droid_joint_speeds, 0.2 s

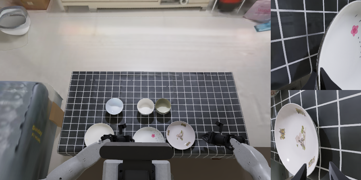R joints 40 -66 -5 104 -97 -41 10, 360 -400 86, 33 61 -72, -7 -75 -66, 29. L joints -5 44 -40 -120 102 35 -36, 328 30 88, 19 -64 -74, -7 -76 64, 5. Camera 61 -8 1307, 45 2 -89, 1 -100 -2

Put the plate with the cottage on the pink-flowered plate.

[-0.20, 0.03, 0.23, -0.04, 0.04, 0.02, -0.07, 0.67, -0.03, 0.09, 0.07, 0.00, 0.03, 0.02, 0.09, 1.00]
